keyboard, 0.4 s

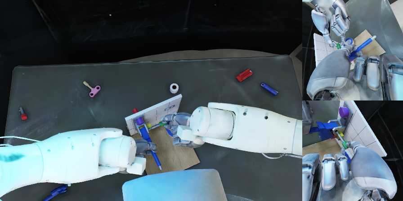R 46 876 227, -88 41 26, -27 -86 43, 14, tips -39 -85 195, -36 -104 194, -20 -77 98, -1 -80 91, 17 -86 81. L 8 874 135, 86 50 8, -45 83 -32, 10, tips -40 89 191, -41 106 191, -20 75 101, 1 78 94, 18 84 83. Camera 1037, 0 94 33, 100 0 0

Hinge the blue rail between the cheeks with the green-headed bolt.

R> x14 L> a1 w1 x10
